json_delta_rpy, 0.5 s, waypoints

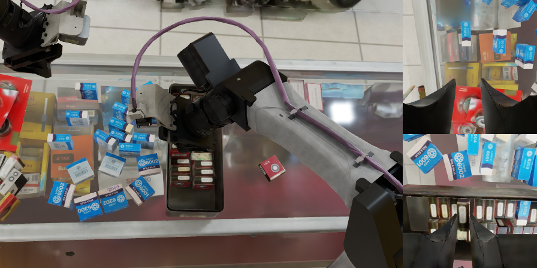R 278 -66 88, -3 50 -86, 100 -4 -5, 15. L 413 167 129, -2 -55 -83, -100 3 1, 30. Camera -4 12 853, 36 -14 -92, -5 -99 13

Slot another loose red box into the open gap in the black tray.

{"right": {"position": {"x": -4.5, "y": -6.1, "z": -25.8}, "rotation": {"roll": -0.3, "pitch": 0.1, "yaw": -0.1}, "grip": 0.00}, "left": {"position": {"x": 0.0, "y": -0.2, "z": -0.2}, "grip": 0.35}}
